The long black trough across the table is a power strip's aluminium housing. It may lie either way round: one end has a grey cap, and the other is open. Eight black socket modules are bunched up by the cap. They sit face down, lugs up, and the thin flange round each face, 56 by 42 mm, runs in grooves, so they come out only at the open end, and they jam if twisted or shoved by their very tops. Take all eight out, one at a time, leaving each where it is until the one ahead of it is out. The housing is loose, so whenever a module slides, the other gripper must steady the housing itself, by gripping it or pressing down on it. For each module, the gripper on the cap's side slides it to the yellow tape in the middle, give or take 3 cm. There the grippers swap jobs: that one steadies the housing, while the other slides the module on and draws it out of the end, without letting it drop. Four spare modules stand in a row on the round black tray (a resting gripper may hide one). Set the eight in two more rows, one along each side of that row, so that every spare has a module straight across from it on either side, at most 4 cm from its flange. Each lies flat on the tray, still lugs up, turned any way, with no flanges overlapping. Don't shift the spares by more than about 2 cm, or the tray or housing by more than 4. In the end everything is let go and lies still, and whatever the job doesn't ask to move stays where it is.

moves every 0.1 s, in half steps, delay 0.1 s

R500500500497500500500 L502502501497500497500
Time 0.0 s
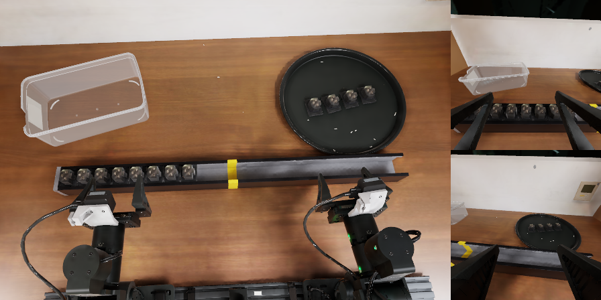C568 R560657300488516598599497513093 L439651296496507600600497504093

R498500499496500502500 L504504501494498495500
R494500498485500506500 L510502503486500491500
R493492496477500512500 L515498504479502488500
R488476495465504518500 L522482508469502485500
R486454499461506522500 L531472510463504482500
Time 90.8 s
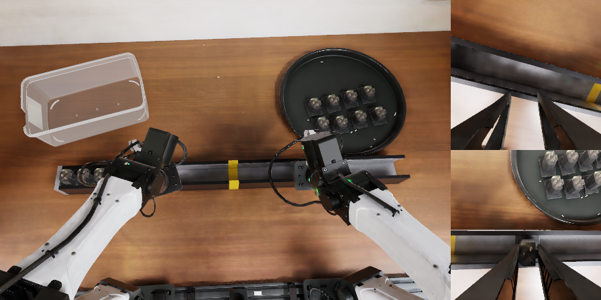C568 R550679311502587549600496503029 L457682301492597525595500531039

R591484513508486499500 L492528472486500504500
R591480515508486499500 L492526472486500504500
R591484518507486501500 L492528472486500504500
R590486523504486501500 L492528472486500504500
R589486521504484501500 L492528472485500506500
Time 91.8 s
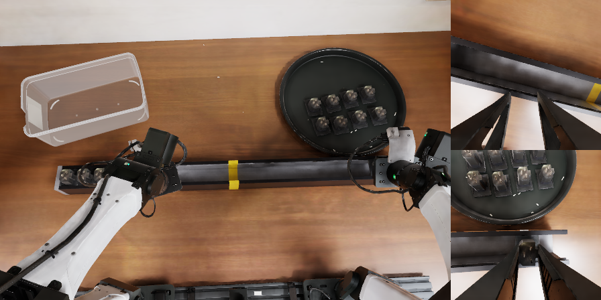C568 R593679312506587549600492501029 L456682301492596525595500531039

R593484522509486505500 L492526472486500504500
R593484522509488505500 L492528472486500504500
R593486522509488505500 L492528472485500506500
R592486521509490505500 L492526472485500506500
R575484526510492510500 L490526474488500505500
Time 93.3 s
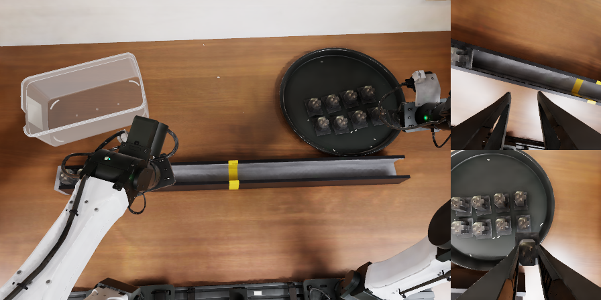C568 R606673346496587549599497513029 L453668302493595529595497531039

R368498606501500508490 L364490514527538514500
R370500608501500508490 L360502512523548516500
R369500605499502507490 L376512512517556514500
R368510604499500507490 L426520509510552510500
R368518604501500506490 L465522508506544505500
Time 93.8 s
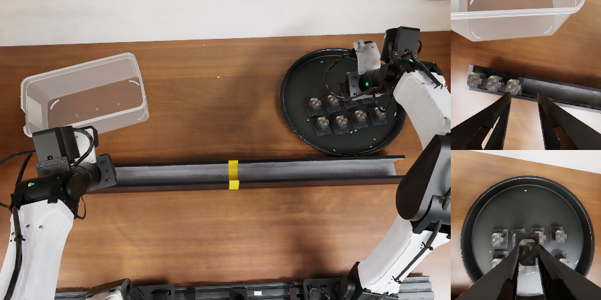C568 R580673365492587549598498519029 L425667306491589545597499522039

R392532590502502507490 L499526504503532503500
R415542575503502505490 L507528504503520500500
R455558538498504506490 L510522500501514498500
R482570516495506503490 L508514499500508497500
R495564503495506503490 L507502501
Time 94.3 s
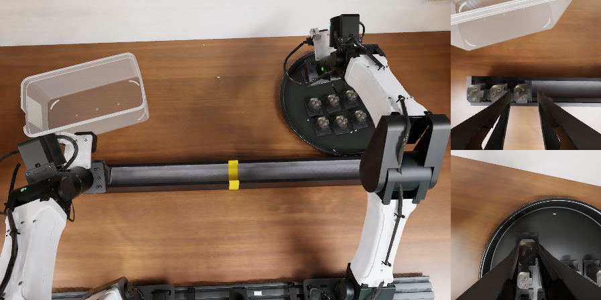C568 R558680381490587549597499523029 L420674307497588548600501505039

R496564499495504503490 L506500502
R494560492493502505490 L504498501
R490554490491500505490 L504498501
R490542490491500505490 L504500501
R491534492493500505490 L504498501
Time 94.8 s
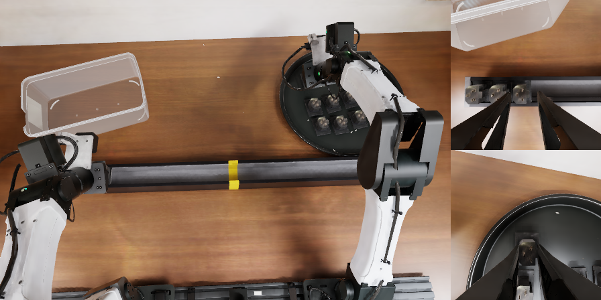C568 R559686382491586550598498521029 L420674307498588548600500504039

R491530492493500505490 L504500501
R491530492493500505490 L504498501
R491530492493500505490 L504498501
R491530492493500505490 L504498501
R491530492493500505490 L504498501
R491530492493500505490 L504498501
R491530492493500505490
R492526494493500505490
R493518496496500505490
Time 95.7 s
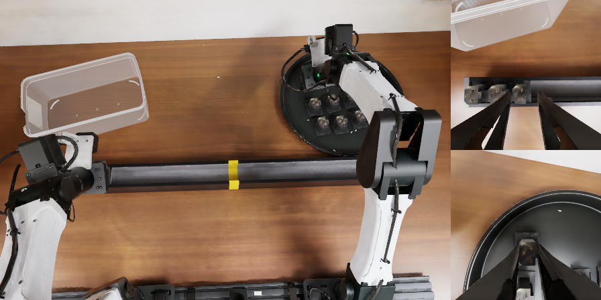C568 R559688381491587548598498521029 L420674307499588548600500503039

R494506498
R496500499
R493500499
R494498501
R494498501
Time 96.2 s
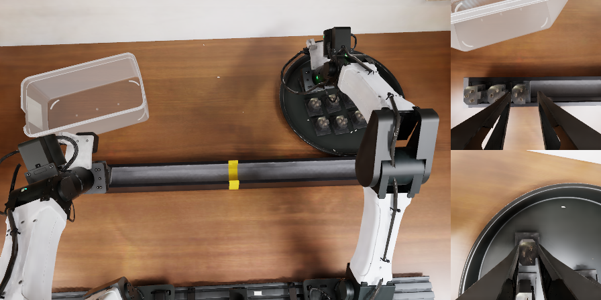C568 R559690381491588547598499520029 L421674307499588548600500503039

R494496501
R494496501
R494496501
R494496501
R494496501
R494496501
R494496501
R494496501
R496498502
R497498500
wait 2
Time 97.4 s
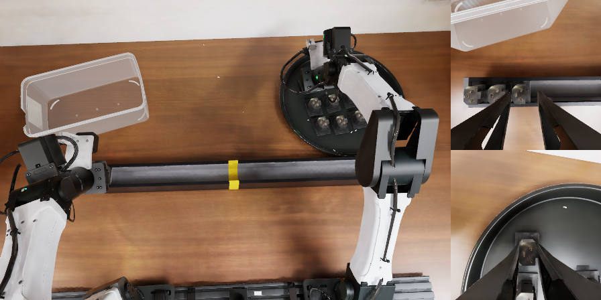C568 R558690381490588547598500521029 L421674307499588548600500503039

hold
R500504500
R502510501
R503516500
R503520500
R503520497497500500515
R503518497497500500515
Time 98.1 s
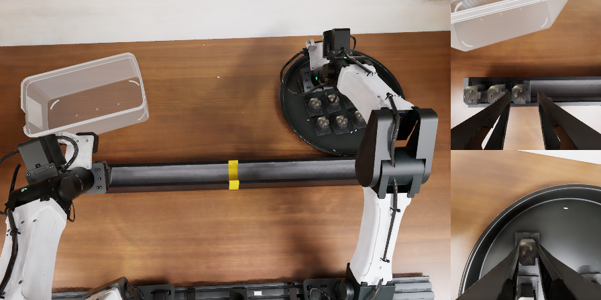C568 R558691381490587548598500521029 L421674307499588548600500503039

R503516497497500500510
R504516495
R505468507506500499500 L499500502
R504420517514502499500 L497500500
R504400517514502499500 L492500501
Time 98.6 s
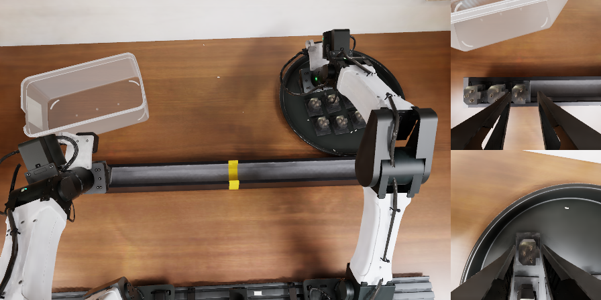C568 R558692381489587548598500521042 L421674307499588548600500503039

R504378517514502499500 L489500501
R503352518518502500500 L489502501
R502338517521502499500 L492502504
R498364475513508500500 L495510503
R494396432504514498500 L496518505
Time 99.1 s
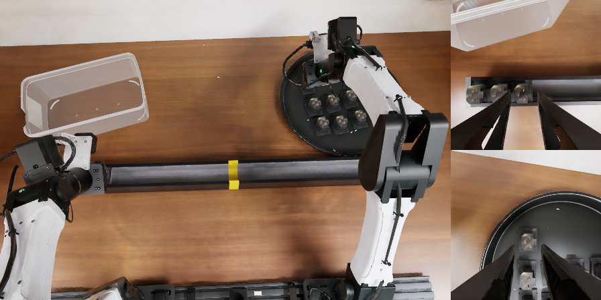C568 R558680379489588547598501520042 L420674306498588548600500503039

R490430383496522499500 L496530505
R489458356493528499500 L498544499
R493474342490534497500 L502550491494500498500
R496478338490538497500 L500546490494500498500
R498478340490540497500 L502536491
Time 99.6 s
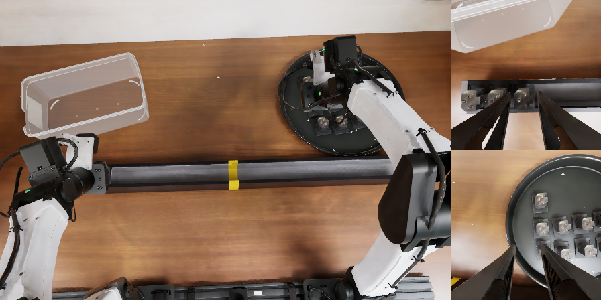C568 R553673355492591541599504511042 L419677308498587550600501503039

R500482339490540497500 L501528493
R501484342490542497500 L501522493
R501486342491542495500 L499520494
R501490364493540496500 L499520494
R503492386495536496500 L501520493
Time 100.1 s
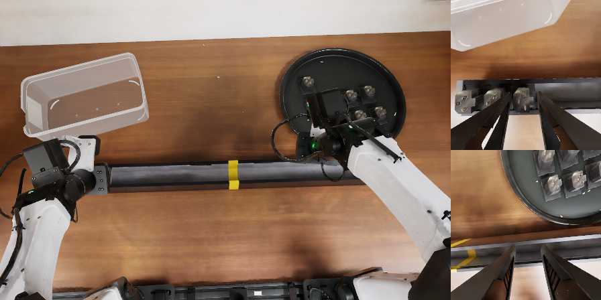C568 R548673315500596527599503490042 L419679308498587550600501502039

R508512434499530494500 L501518493
R511528471502522494500 L501518493
R515538494501514493500 L499518494
R517538498499510492500 L499518494
R516534500498506490500 L499518494
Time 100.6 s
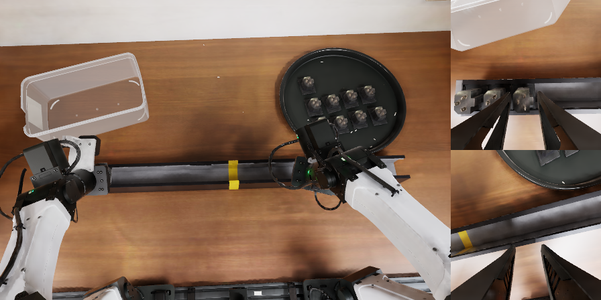C568 R546678303502597524597503477042 L419679308498587550600501502039

R517528498499504492500 L499518494
R516516500500502490500 L499518494
R517512498500502490500 L501514493
R518512494498502490500 L500508497
R519514492496502489500
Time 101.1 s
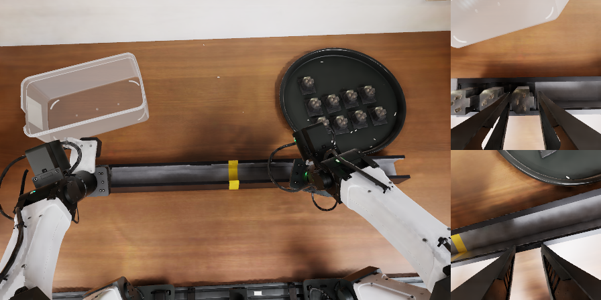C568 R546682303503597524597503476042 L419681307498588548600500502039

R521518487493502489500
R521524484492502488500
R521522484492502488500
R521522484492502488500
R521522484493502489500
R521522484492502488500
R522522482492502488500
R521522484493502489500
R521522484492502488500
R521522484492502488500
R521522484492502488500 L501500498501498496488
R521522484492502488500 L500500500501498493488
R521522484493502489500 L507490504504496493494
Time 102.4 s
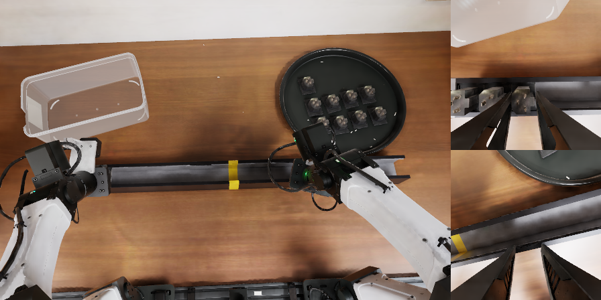C568 R546682303503597524597503476042 L419681307499588548600500503033

R521522484492502488500 L512478505507494495500
R521522484492502488500 L539480506507492495500
R521522484492502488500 L563480505505490497500
R521522484492502488500 L586480506505492497500
R521522484492502488500 L590480507507488498500
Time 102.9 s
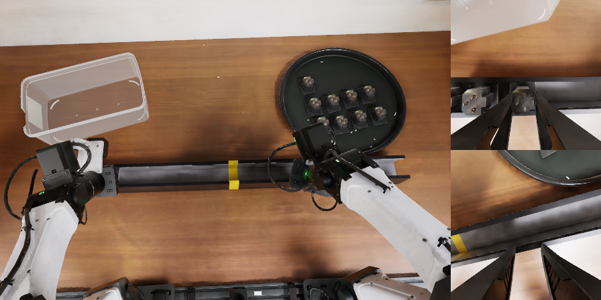C568 R546682303503597524597503476042 L426681307501587549600497503029

R521522484492502488500 L595480511507488498500
R521522484492502488500 L597480515507486498500
R521522484492502488500 L594480518505486497500
R521522484492502488500 L594480518504484498500
R521522484492502488500 L593478520506484499500
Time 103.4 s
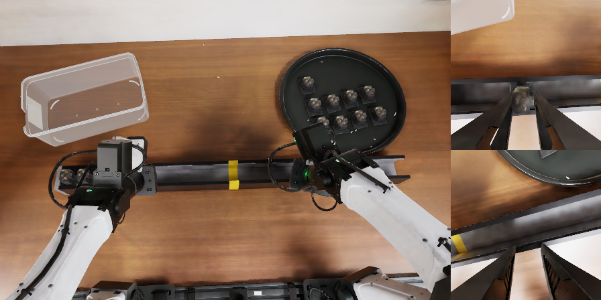C568 R546682303503597524597503476042 L448681308503587549600496501029

R521522484492502488500 L597478521507484498500
R521522484492502488500 L597478518507484498500
R521522484492502488500 L597476518508484499500
R521522484492502488500 L597476518508486499500
R521522484492502488500 L598476519508486499500
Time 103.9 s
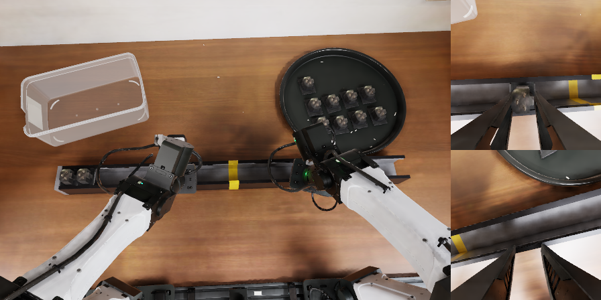C568 R546682303503597524597503476042 L468681308504588548600495500029

R521522484492502488500 L598476519508486499500
R521522484492502488500 L598476519510486500500
R521522484492502488500 L600476518511488499500
R521522484492502488500 L601476516511488499500
R521522484492502488500 L588476516510490503500
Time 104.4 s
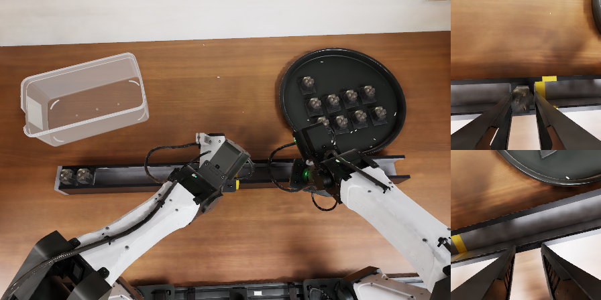C568 R546682303503597524597503476042 L492681309504588548600495501029

R521522484492502488500 L578476515511492506500
R521522484492502488500 L550476515511492509510
R521522484492502488500 L527478514510494510510
R521522484492502488500 L511476515511494509506
R521522484492502488500 L507476514512494505500
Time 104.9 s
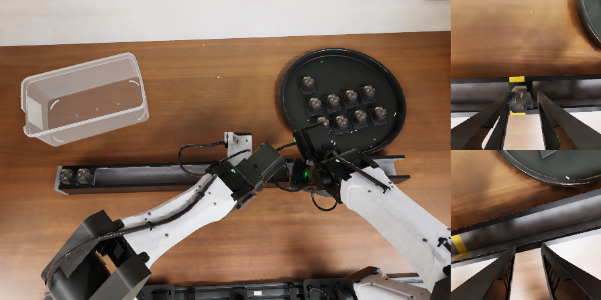C568 R546682303503597524597503476042 L504681309500588547600499501039

R510498498499500494500 L506448508514494499500
R497474513506500502500 L507420504517496496500
R497446513509500502520 L510402498516496493500
R496416515512500505520 L513388497518496491500
R492400522517500504510 L477422494508492494500
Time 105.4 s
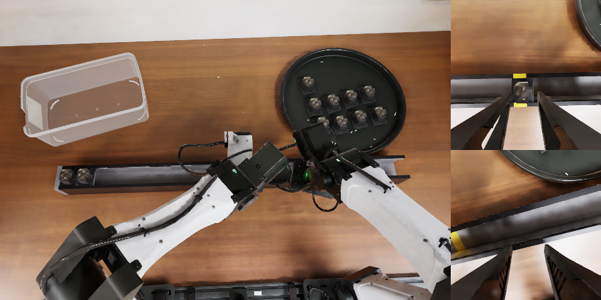C568 R547682302503598521597502476052 L503677308498588547600501502039

R490398528519500505500 L438462490498488499500
R464436528517496501500 L389482484488482498500
R439468530517490498500 L352494479480474499500
R402480533522486495500 L340492474478474495500
R383482538528484492500 L343488474479476493500
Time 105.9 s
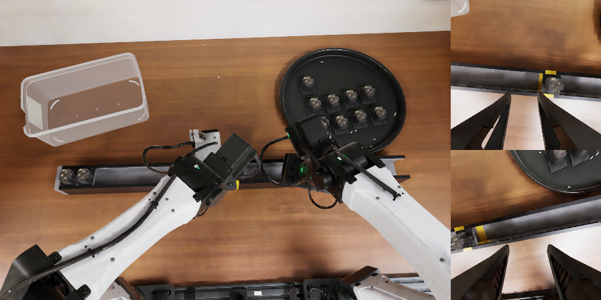C568 R538671303499596527598506483061 L484671304494592540599500515039

R369476539533484491500 L360496472479482493500
R369472542536486491500 L378500475481486495500
R380472541535490492500 L426530483484496497500
R392472543535492492500 L465556492487502500500
R430474538529498493500 L492560494492506501500
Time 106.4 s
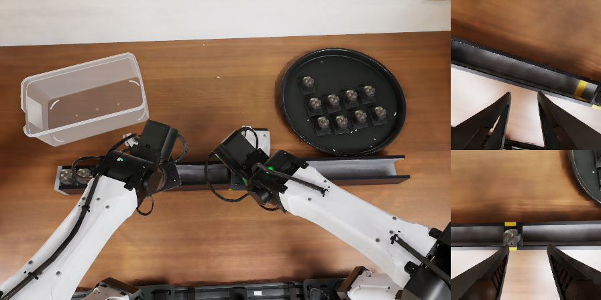C568 R509672306495592540600504502061 L457674301491596526595500533039

R459478534525500495500 L498554493493506502500
R494498526516504493500 L498534493
R509518518509504492500 L495524496
R515530513506504492500 L494516495
R519538508505504491500 L495514493496500505500
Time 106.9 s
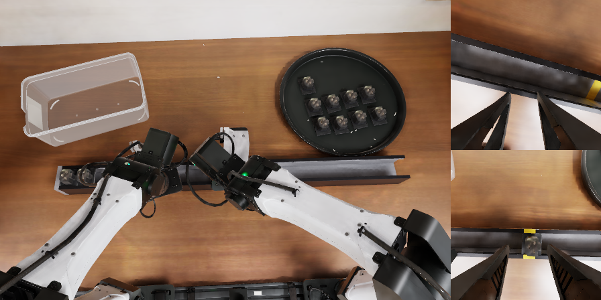C568 R501674309495588547600503505061 L457682300493597524595499530039

R519532508505504491500 L493516486493500505500
R517524511505504491500 L493518484492500506500
R515512510505504491500 L491522480489500507500
R515506510506504492500 L489528475486500507500
R515502510506504492500 L489526475488500505500
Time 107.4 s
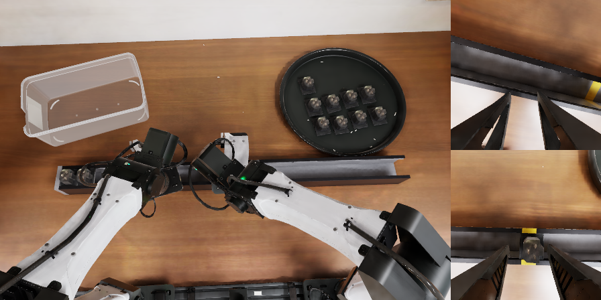C568 R502680308496588546600502505061 L457682301493597524595499530039

R515500510506504492500 L489526475488500505500
R514498511506504492500 L489526475489500507500
R514498511506504492500 L489526475488500508500
R514498511506504492500 L489526475488500508500
R512498510506504492500 L489526475488500505500
R512498510506504492500 L489526475488500505500
R511498509505504494500 L489526475486500507500
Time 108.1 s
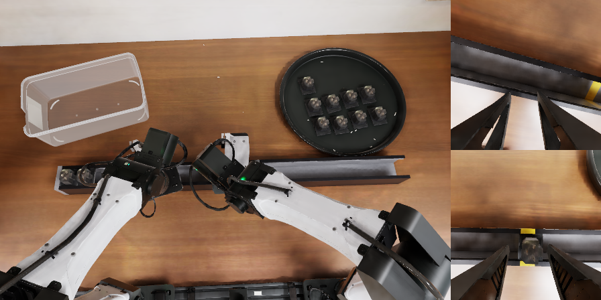C568 R502680308496588547600502505061 L457682301494597524595499530039

R509498508504504495500 L489526475488500508500
R508498506504502495500 L489526475488500508500
R508498506504502495500 L489526475488500508500
R508498506504502495500 L489526475488500505500
R508498506504502495500 L489526475488500505500
R508498506504502495500 L489526475486500507500
R506500505 L489526475488500508500
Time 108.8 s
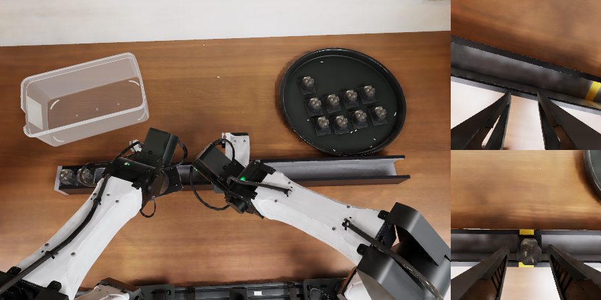C568 R503680309497588548600501504061 L457682301494597524595499530039

R505500504 L489526475488500508500
R503500503 L489526475489500507500
L489526475488500505500
L489526475486500507500
R502500501500500497465 L489526475486500507500
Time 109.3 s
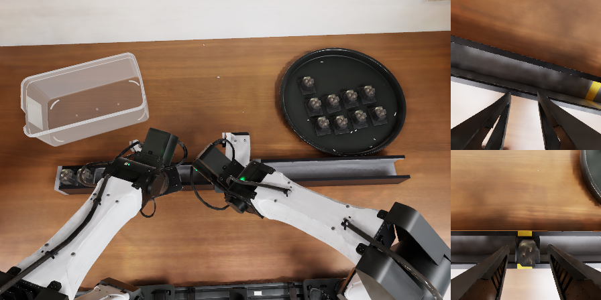C568 R503680309499587549600499503061 L457682301494597525595499530039

R500500500500500497465 L489526475488500508500
R502498501499500494482 L489526475489500507500
R502492504499500494500 L489526475488500505500
R516480508501498496500 L489526475486500507500
R527468512504494501500 L489526475486500507500
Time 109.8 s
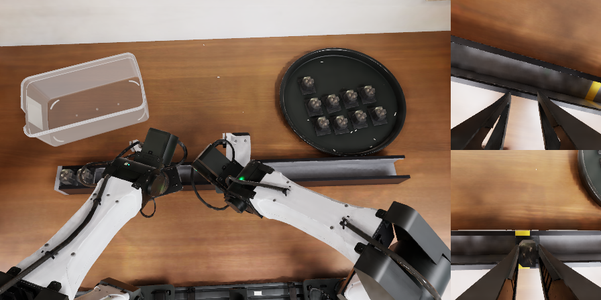C568 R504680309501587549600497503029 L457682301494597525595499530039

R556470510504492501500 L489526475488500508500
R586474509503494503500 L489526475488500508500
R599476509505494504500 L489526475486500507500
R597476508505492504500 L489526475486500507500
R595478508505490504500 L491526477488500505500
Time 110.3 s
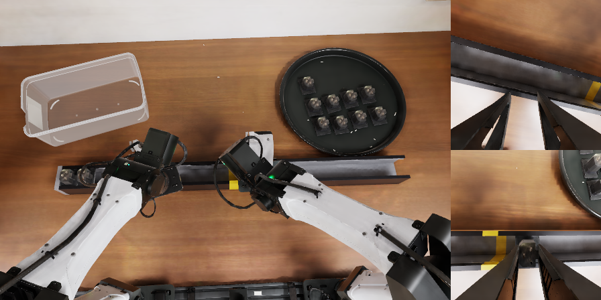C568 R520680310503588548600495503029 L457682301494597525595499530039

R592478508506490502500 L489526475488500508500
R592478508506488502500 L489526475488500508500
R592478508506488502500 L489526475486500507500
R592478508507486504500 L489526475486500507500
R590478510509486502500 L489526475488500508500
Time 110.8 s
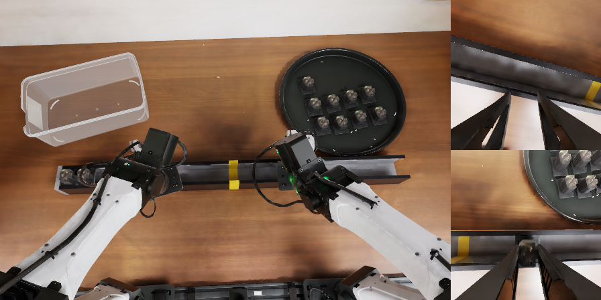C568 R542680310504588548600495502029 L457682301494597525595499530039

R589478509509484502500 L489526475488500508500
R590478510510484500500 L489526475488500508500
R589476511510484500500 L489526475488500508500
R589474514511484499500 L489526475488500508500
R590476520510484500500 L489526475488500508500
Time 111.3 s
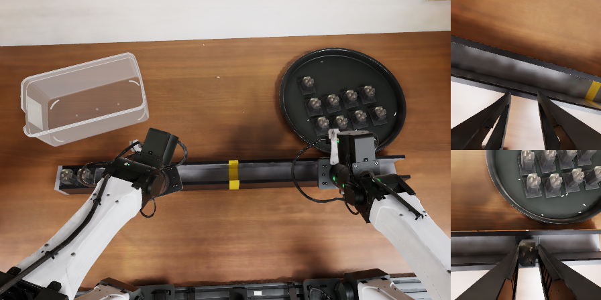C568 R564680311504588548600495501029 L457682301494597525595499530039

R592478524508484499500 L489526475488500508500
R590478523507482501500 L489526475488500508500
R592476524507484501500 L489526475488500508500
R592476521510484500500 L489526475488500508500
R589476521512482502500 L489526475488500508500
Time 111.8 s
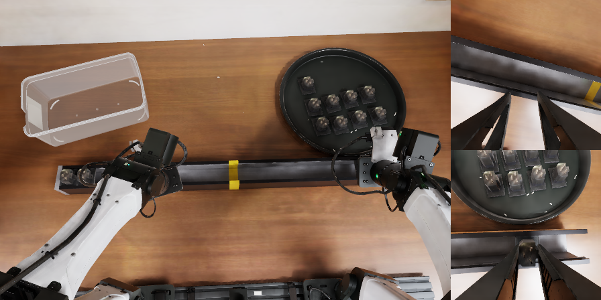C568 R587680312506588547600494500029 L457682301494597525595498530039

R593476522512482502500 L489526475488500508500
R596476522510484500500 L489526475488500508500
R596476522510484500500 L489526475488500508500
R596476522511486499500 L489526475488500508500
R597476521511488499500 L489526475488500508500
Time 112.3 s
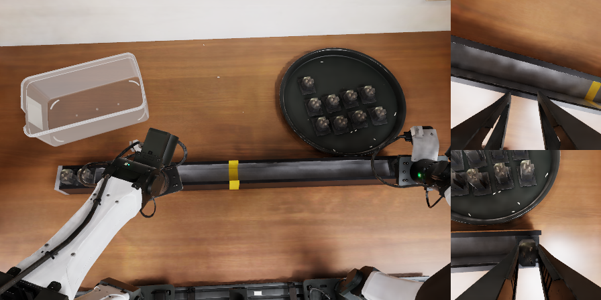C568 R608680312505588547600494500029 L457682301494597525595498530039

R598476519511488499500 L489526475488500508500
R583474525512492505500 L489526475488500508500
R567472529512494510500 L489526475488500508500
R533458564512492510500 L495504491495500503500
R510448594512492507500 L502482507503500500500
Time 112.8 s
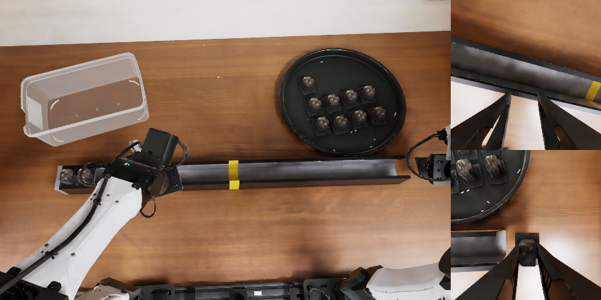C568 R626681313502589545600498500029 L457682301494597525595498530039

R483442624513492503491 L505452509507500498500
R461442642513494503491 L504420514513500497500
R431454643510494503492 L502394520515500497500
R414464639510496503490 L501382521518500497500
R393474632507496504490 L468418517517504501500
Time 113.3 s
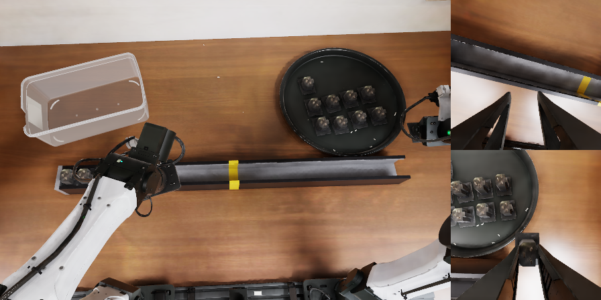C568 R619674337498588548600498508029 L457674300495597524595498530039

R387478627506496505490 L437454513517510504500
R386478626506496505490 L390474513520520511500
R384478625505496504490 L362486513523530513500
R384482625505496504490 L346500510519540515500
R386484626507496504490 L349512510514548514500
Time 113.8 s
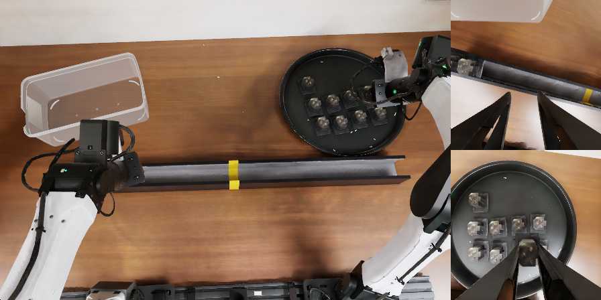C568 R595674360492588547599500516029 L440667304493593536595495530039

R393498617507498504490 L367500517516552516500
R402510609507498504490 L383486525520552514500
R432520582507500504490 L435500516514544509500
R460524558507500504490 L474512512511536506500
R486534527505502504490 L501518511507526504500
